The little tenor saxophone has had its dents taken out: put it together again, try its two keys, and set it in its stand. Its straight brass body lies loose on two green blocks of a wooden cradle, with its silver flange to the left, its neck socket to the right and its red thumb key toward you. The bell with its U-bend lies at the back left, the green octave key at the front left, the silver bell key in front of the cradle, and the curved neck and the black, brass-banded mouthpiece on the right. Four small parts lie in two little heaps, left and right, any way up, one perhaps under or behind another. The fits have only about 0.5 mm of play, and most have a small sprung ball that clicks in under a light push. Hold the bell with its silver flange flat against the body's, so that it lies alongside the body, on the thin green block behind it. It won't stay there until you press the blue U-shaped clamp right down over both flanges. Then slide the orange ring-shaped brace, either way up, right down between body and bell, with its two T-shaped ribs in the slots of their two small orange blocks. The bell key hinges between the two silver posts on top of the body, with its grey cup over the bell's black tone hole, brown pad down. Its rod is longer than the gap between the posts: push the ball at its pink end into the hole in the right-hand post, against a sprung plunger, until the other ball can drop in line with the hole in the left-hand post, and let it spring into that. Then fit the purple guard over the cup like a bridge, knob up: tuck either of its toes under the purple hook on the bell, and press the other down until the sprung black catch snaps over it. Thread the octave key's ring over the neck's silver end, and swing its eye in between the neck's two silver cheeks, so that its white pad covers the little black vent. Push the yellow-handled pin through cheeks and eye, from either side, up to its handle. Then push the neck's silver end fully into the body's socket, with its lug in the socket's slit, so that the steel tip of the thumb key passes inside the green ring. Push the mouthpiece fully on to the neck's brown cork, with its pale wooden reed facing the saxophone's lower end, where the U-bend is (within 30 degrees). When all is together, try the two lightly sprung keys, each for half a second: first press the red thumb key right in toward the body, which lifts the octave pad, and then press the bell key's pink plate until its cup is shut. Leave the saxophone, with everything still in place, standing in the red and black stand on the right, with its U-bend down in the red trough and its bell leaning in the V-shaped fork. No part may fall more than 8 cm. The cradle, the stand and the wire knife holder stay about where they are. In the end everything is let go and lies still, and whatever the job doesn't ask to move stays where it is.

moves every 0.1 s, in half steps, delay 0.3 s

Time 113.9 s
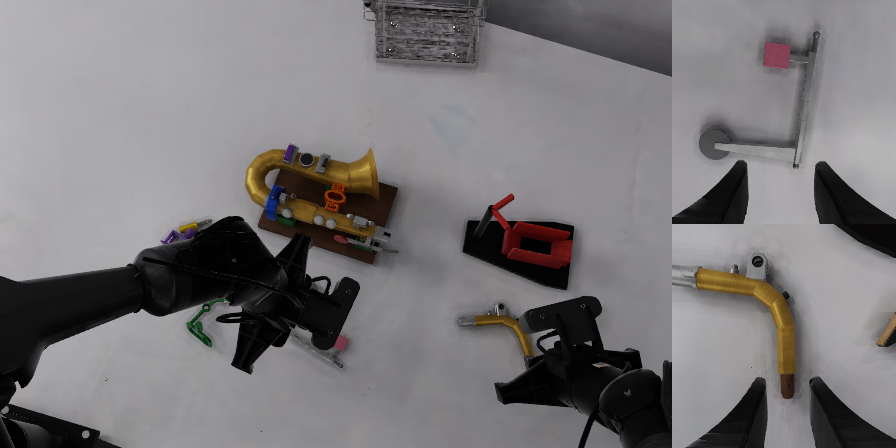C570 R562716288488592536597504524021 L486711299514599498457504410036

L497516484496514501500
L498512488498508501500
L499508492
L499506492
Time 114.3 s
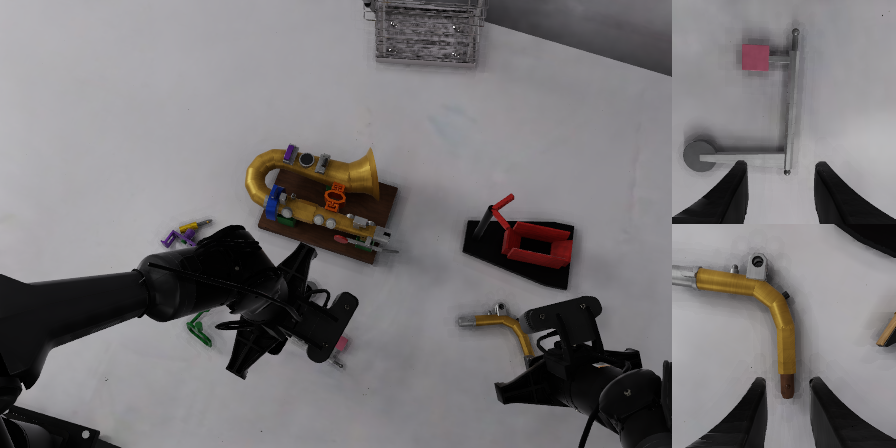C570 R562716288488592536597504524021 L486714298513599497450504413036

L500504494
L500504494
L500502494
L500502494
